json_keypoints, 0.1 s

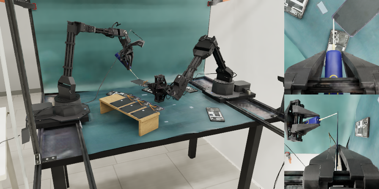R 47 4 122, 97 24 0, 0 -2 -100, 2. L 221 79 189, -10 -17 -98, -85 52 0, 27. Camera -1128 477 553, 88 -31 -36, -33 -94 1
{"right": {"points": [-68.9, -25.4, 122.4, 47.4, 4.1, 133.0, 47.5, 3.8, 111.2]}, "left": {"points": [233.3, 99.7, 306.3, 201.5, 91.5, 188.5, 241.5, 67.2, 188.7]}}

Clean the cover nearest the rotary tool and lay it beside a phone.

{"right": {"points": [-68.9, -25.4, 122.4, 47.4, 4.3, 132.2, 47.4, 3.9, 112.2]}, "left": {"points": [231.4, 96.8, 307.2, 212.8, 81.5, 189.2, 229.9, 71.1, 189.6]}}
